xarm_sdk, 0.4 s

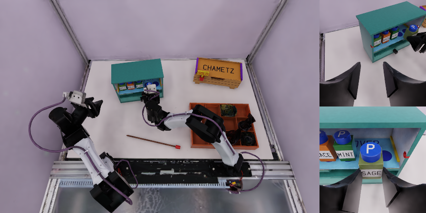R 399 107 139, 99 13 -1, 13 -99 2, 38. L 267 350 258, 94 -33 -9, -33 -95 0, 45. Camera -159 29 954, 49 3 -87, 1 -100 -2
right.set_servo_cartesian([399.3, 106.6, 138.9, 114.3, -88.8, 73.1])
right.set_gripper_position(358)
left.set_servo_cartesian([267.1, 349.6, 258.1, 178.2, -84.7, -17.3])
left.set_gripper_position(423)

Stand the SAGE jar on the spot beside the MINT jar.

right.set_servo_cartesian([436.2, 115.9, 135.8, 152.5, -89.4, 35.7])
right.set_gripper_position(0)
left.set_servo_cartesian([267.1, 349.6, 258.1, 177.7, -84.6, -16.9])
